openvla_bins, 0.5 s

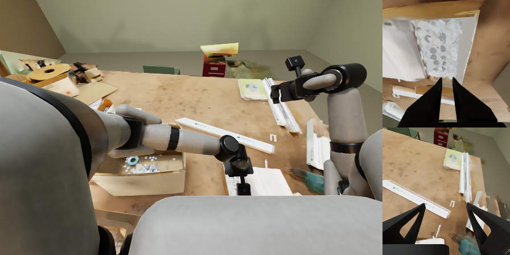R 366 -133 569, 12 -9 99, 98 -16 -14, 89. L 176 192 612, 1 57 82, -100 2 -1, 22. Base. Camera 659, 0 -70 -72

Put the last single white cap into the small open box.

128 128 128 128 128 128 253 107 62 72 128 127 127 143 128 128 128
